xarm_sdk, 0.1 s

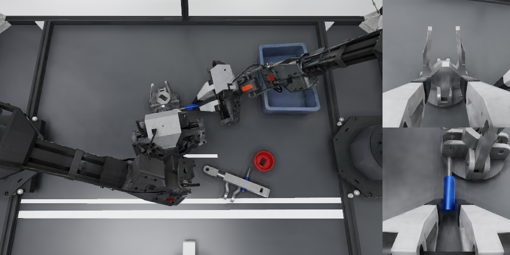R 137 -21 26, -11 80 -59, 97 21 11, 11. L 87 53 120, 88 17 -45, 19 -98 0, 30. Camera -130 -14 704, 29 1 -96, 0 -100 -1
right.set_servo_cartesian([137.4, -21.4, 26.2, 169.4, -53.4, 111.0])
right.set_gripper_position(158)
left.set_servo_cartesian([87.0, 53.5, 120.0, 179.6, -63.4, 11.4])
left.set_gripper_position(438)

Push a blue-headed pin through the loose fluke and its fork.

right.set_servo_cartesian([140.0, -24.2, 25.4, 170.0, -53.1, 110.5])
right.set_gripper_position(0)
left.set_servo_cartesian([95.0, 54.9, 116.4, 179.7, -63.7, 11.6])
left.set_gripper_position(5)
